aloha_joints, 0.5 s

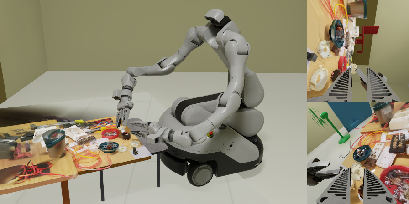R joints -22 -27 -28 -82 46 -53 26, 612 23 102, 36 75 -56, 58 -65 -49, 38. L joints 43 16 -13 -62 -70 65 -36, 572 119 116, 64 -76 -4, 5 0 100, 45. Camera 1018 1690 864, -32 -88 -34, -94 34 0
[0.752, 0.277, -0.234, -1.081, -1.221, 1.142, -0.627, 0.37, -0.385, -0.464, -0.491, -1.426, 0.807, -0.925, 0.451, 0.32]

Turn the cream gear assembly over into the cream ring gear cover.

[0.752, 0.277, -0.234, -1.081, -1.221, 1.142, -0.627, 0.37, -0.663, -0.302, -0.155, -1.309, 1.148, -0.897, 0.411, 0.25]
